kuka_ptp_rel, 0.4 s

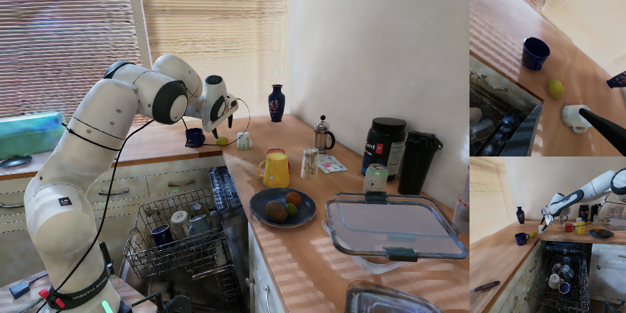R joints -17 36 31 -88 -11 155 -19, 823 142 118, 52 27 -81, 84 -32 43, 78. Camera -174 -577 517, 76 50 -40, 53 -84 -4

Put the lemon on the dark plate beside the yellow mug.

PTP_REL {A1 4.32, A2 7.85, A3 0.04, A4 11.77, A5 -1.98, A6 -5.75, A7 -5.85}
GRIP(78.3)
